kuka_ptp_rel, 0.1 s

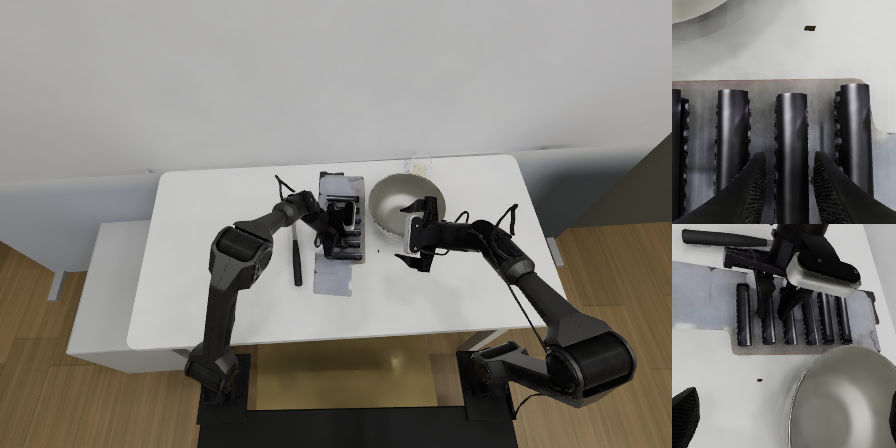R joints 17 72 -46 42 37 -99, 282 -123 220, 44 58 -69, 89 -15 43, 99. L joints -26 127 -83 -40 46 93, 361 10 32, -4 -49 -87, -100 7 0, 29. Camera -131 38 1007, 49 -1 -87, -3 -100 -1

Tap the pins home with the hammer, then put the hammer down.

R: GRIP(99.9)
L: PTP_REL {A1 0.17, A2 -0.75, A3 -0.15, A4 0.77, A5 0.73, A6 -1.23}
L: GRIP(29.3)
